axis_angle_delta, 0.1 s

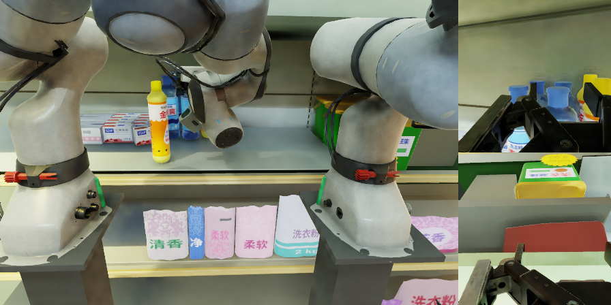R 141 -517 411, 50 -2 -86, 1 100 -1, 88. L 419 65 229, 92 30 27, 31 -95 -1, 56. Camera -533 0 369, 92 -6 -38, -5 -100 2

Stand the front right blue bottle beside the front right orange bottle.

left position: 4.3 0.6 -0.9; rotation: -0.28 -0.23 -0.93 2.2; gripper: 4.9
